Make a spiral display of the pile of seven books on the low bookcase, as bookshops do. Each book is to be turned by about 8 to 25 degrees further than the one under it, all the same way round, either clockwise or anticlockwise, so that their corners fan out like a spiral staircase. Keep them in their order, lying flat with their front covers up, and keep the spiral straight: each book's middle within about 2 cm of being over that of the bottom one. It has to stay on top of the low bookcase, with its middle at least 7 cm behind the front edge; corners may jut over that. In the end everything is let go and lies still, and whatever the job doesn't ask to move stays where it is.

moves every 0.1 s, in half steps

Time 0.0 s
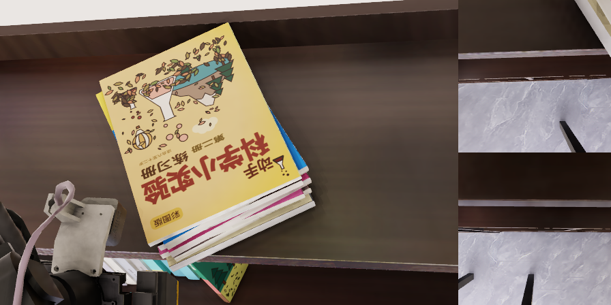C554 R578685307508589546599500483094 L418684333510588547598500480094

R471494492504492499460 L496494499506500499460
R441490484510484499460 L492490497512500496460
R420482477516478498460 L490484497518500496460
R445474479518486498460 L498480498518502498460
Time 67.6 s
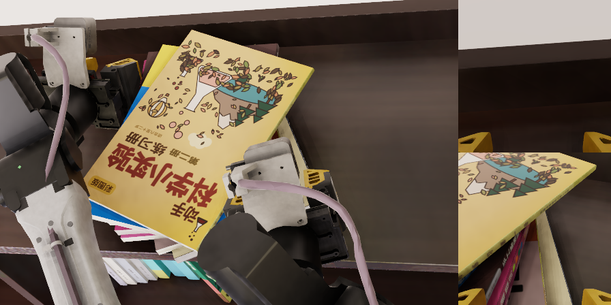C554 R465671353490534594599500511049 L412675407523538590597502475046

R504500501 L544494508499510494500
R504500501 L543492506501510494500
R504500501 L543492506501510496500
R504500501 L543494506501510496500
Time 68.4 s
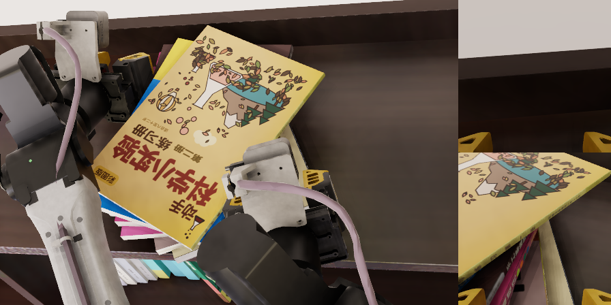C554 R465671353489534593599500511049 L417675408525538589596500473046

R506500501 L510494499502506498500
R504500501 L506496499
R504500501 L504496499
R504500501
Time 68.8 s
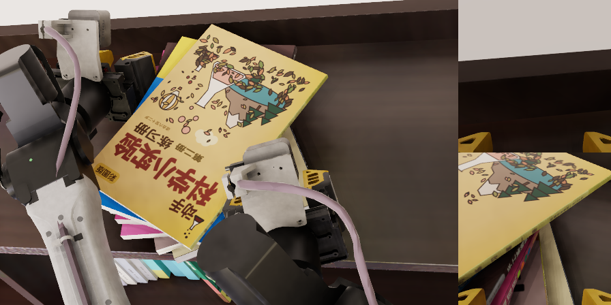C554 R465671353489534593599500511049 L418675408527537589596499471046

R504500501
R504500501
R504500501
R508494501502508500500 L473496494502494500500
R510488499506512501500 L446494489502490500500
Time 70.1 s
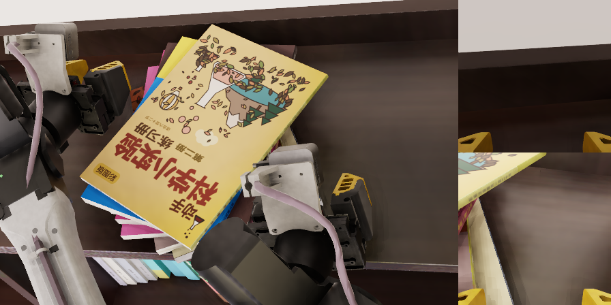C554 R475676355516533593599490487049 L410673405530534589595497469046

R508458499511510521500 L459530498497496506500
R506460499509510521500 L461536497495496507500
R504464499509508521500 L460540500495496507500
R500468500509504521500 L458542500495496507500
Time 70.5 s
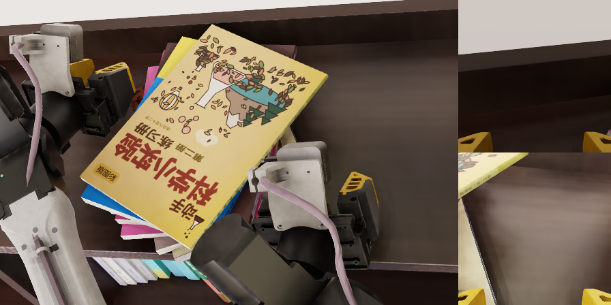C554 R477676355521533592598490482049 L412673405535533588593497463046

R496468499509502519500 L456540500493492507500
R494466497508500517500 L451536499493488507500
R492466497508500517500 L449530499493486507500
R492466497508498517500 L449526499495484507500
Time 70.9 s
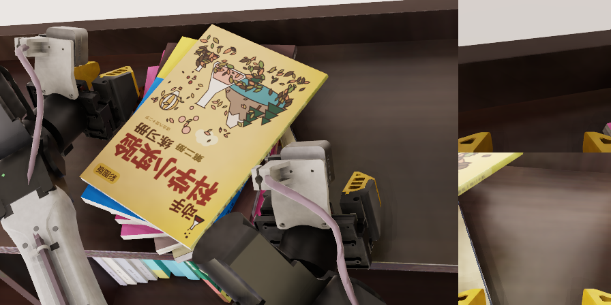C554 R477676355521533592598491481049 L412675405538534586592497461046

R492466497508498515500 L447524499495484507500
R492466497508498515500 L447522499497484506500
R492466497508498515500 L452522501497484506500
R492466497508498515500 L466522501495488505500
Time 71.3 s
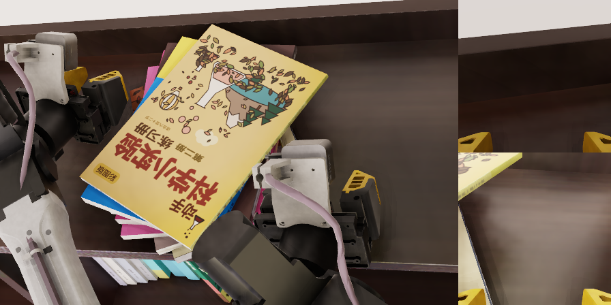C554 R477675356521533592598494480049 L407676404533535588594499465046

R494472497506498511500 L482518500494492503500
R493480495503498508500 L494510501
R493488495503498506500 L498506500
R495496497
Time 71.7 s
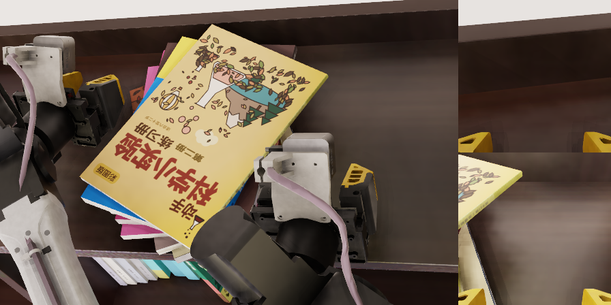C554 R477672356520531593598499480049 L406678405530536588595500468046

R495500497 L502504500
R497502496
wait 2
L517500504500504498500
L529500506500506498500
L534500511
L540500515
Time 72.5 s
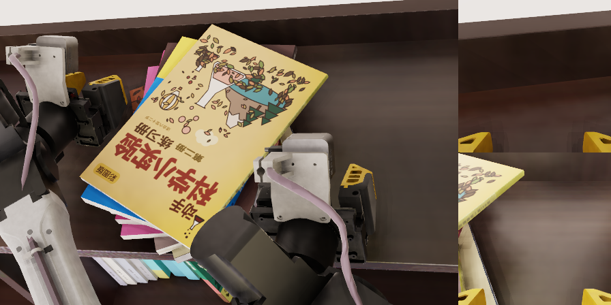C554 R477673356519531593598499480049 L407678405531537588594500467046

L543500518
R502496498 L537500517500498500500
R502496498 L536498515
R502496498 L542498514
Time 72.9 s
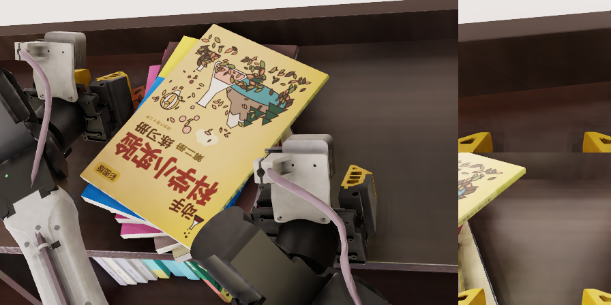C554 R477673356519531593598498480049 L408680407527538588595501470046

R502494498 L550492513499504496500
R502492498 L555490515499506496500
R502492498 L554490513501508496500
R502492498 L558488514501508496500
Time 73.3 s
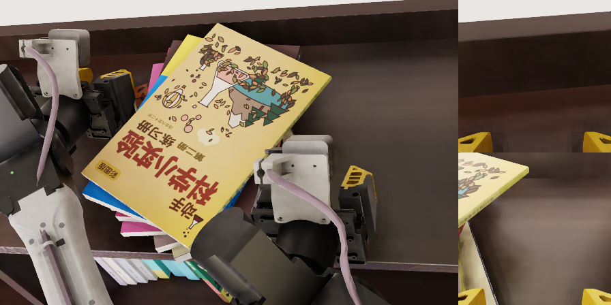C554 R477673356520532593598498480049 L408680408525539589596501473046

R502492498 L560488514501510496500
R502492498 L560488514501510496500
R502492498 L558488512503512495500
R502492498 L554488511503512495500
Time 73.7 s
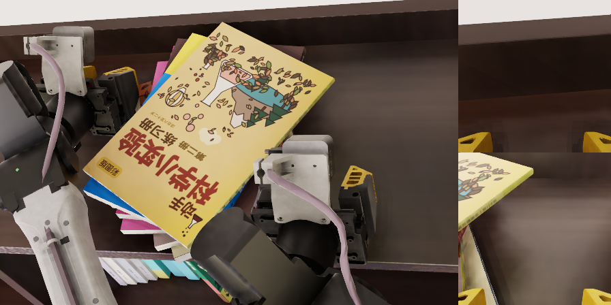C554 R477673356520532593598498480049 L409680408524539589596501473046

R502492498 L554488509503512495500
R502494498 L551488507501512496500
R502494500 L551488507501512496500
L545488506503512495500
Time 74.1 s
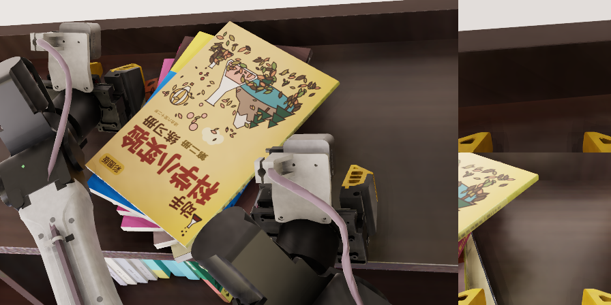C554 R477673355519531593598499480049 L412680409525539589596501472046

L535490503503510495500
L518492500501506496500
L506494497
L502494498
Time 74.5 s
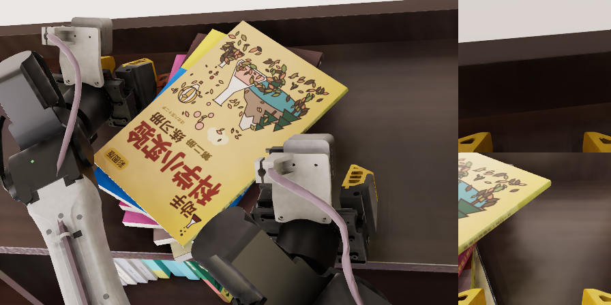C554 R477673355519531593598499480049 L416679410529538588595500469046

L500494498
L500494498
L498494498
L498494498
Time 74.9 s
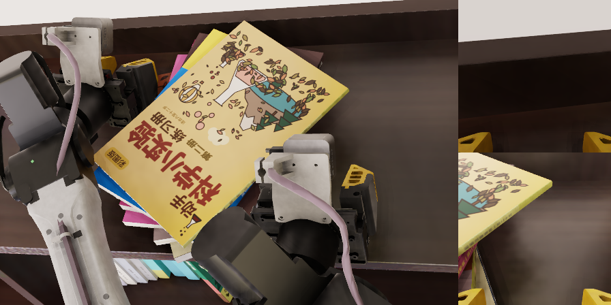C554 R477673355519531593598499480049 L416679410529538588595499469046

L496494499
L496494499
L496496501
L494496501
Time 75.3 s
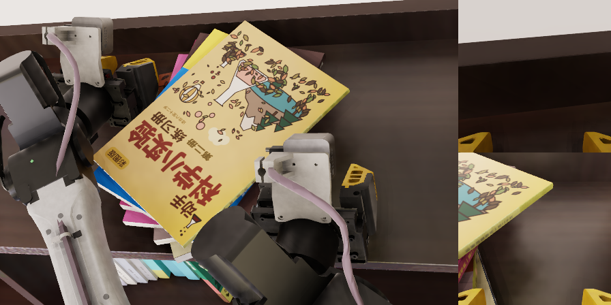C554 R477672355519531593598499480049 L417679409530538587595498468046

L494498501
L494498501
L494498501
L494500501
R497506494 L471492496504496501500
R496508488498502498500 L448486491508494499500
R496510484 L425472484514492498500
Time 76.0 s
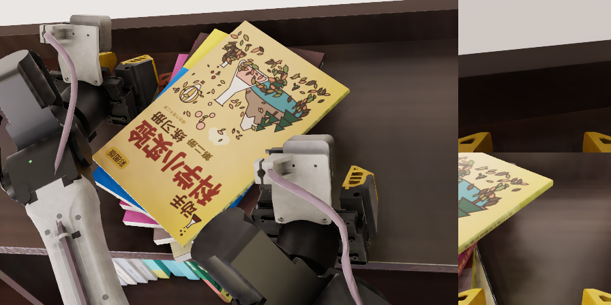C554 R477673355519532593598498480049 L416677410532534588594499466046

R496508482498504502500 L406464479516490496500
R496504486 L402468475513488494500
R498504488501506504500 L413470457510490497500
R498502488503506504500 L427472441506492499500
